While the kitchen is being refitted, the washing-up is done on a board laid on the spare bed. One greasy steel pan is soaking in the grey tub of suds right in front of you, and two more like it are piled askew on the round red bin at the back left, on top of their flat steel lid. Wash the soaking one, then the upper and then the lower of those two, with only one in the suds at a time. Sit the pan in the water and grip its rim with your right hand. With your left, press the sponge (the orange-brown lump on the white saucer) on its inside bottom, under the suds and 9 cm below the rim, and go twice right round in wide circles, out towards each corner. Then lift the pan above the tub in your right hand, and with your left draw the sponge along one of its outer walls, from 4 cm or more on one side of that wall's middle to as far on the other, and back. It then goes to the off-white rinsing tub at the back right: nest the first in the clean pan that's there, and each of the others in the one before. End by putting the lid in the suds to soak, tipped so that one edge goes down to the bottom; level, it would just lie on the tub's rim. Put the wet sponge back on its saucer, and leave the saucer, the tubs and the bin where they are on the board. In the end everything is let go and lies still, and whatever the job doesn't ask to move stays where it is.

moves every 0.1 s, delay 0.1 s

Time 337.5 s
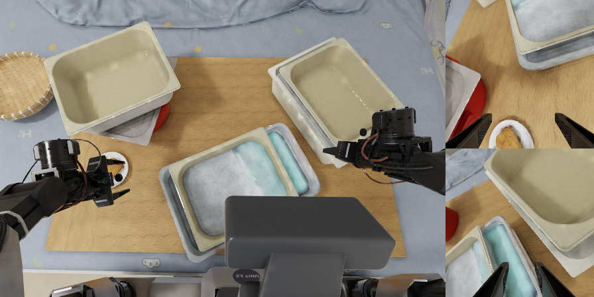C574 R571645290465589529592538496032 L432653273525592529529522407070

R449523490498467500506 L458521509485458490500
R455521492498471500506 L467520505486465491500
R462519493497476499500 L475518502488473492500
R479512496498487499500 L489515495491486494500
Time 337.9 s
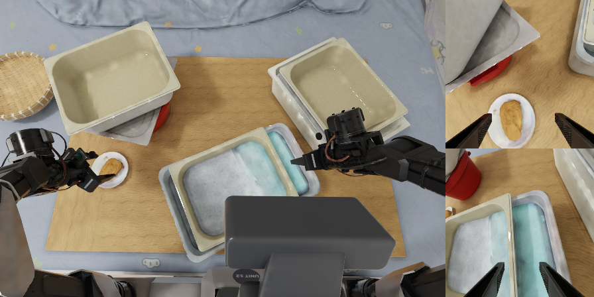C574 R552652286457589511586538535040 L416656280519593532574508433070

R492506499499496500500 L498513490493496496500
L504511488494499497500
L504510488494499497500
L505510488494499497500
